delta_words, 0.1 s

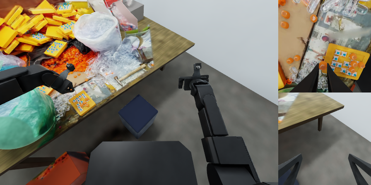R 296 513 388, 8 55 83, 99 -14 -1, 99. L -351 516 307, 11 98 18, 86 -1 -51, 16. Base. Camera 584, 2 87 49, 100 -2 0

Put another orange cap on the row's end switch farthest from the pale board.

R right 0 L right 10 up 2 near 12 cw 2 close 5 B500500500
